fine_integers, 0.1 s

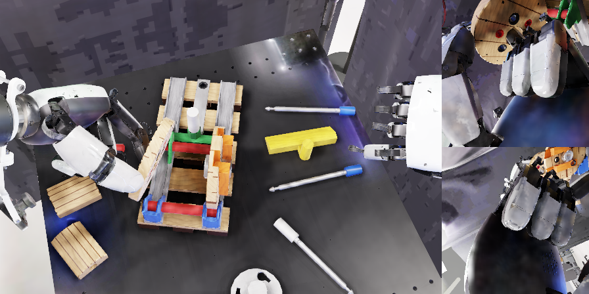R 389 -207 160, 1 25 -97, -42 -88 -23, 27, tips 33 96 71, 33 43 77, 25 75 6, 39 75 -6, 52 74 -22. L 466 87 148, -58 -78 -24, 71 -33 -62, 41, tips 23 -101 70, 21 -35 73, 23 -72 9, 39 -70 -3, 56 -67 -12. Camera 171 74 698, 47 -14 -87, -29 -96 0
38946,-20654,15962,-28208,6251,733,2681,3257,9567,7090,3327,4344,7659,2460,7476,617,3939,7506,-606,5220,7416,-2234,46567,8709,14751,16171,17201,-18439,4063,2255,-10112,7028,2141,-3481,7281,2274,-7220,877,3925,-7050,-317,5580,-6707,-1215

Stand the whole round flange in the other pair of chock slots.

38919,-20632,15942,-28203,6254,746,2517,3255,9605,7100,3327,4347,7658,2461,7477,619,3940,7506,-605,5217,7415,-2236,47515,8193,14438,13953,17791,-19542,0,2259,-10106,7023,2142,-3482,7281,2276,-7220,881,3925,-7050,-317,5580,-6707,-1216
